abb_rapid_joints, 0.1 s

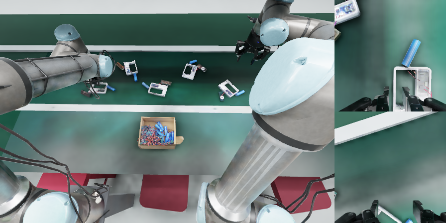R joints 74 -63 88 -116 -90 -179, 663 -355 117, 0 0 -100, -29 -96 0, 60. L joints 84 -63 107 -134 -90 -95, 584 381 19, 0 0 -100, -100 1 0, 25. Camera 79 -25 766, 42 4 -91, 5 -100 -2
T_ROB_R: MoveAbsJ [74.1,-62.6,88.1,-115.6,-90.0,-179.2], vmax, fine, tool0;
T_ROB_R: g_MoveTo 59.7;
T_ROB_L: MoveAbsJ [84.2,-63.3,107.1,-133.7,-90.0,-95.1], vmax, fine, tool0;
T_ROB_L: g_MoveTo 24.6;

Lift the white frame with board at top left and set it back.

T_ROB_R: g_MoveTo 59.9;
T_ROB_L: MoveAbsJ [84.1,-62.4,107.4,-135.0,-90.0,-94.7], vmax, fine, tool0;
T_ROB_L: g_MoveTo 0.0;
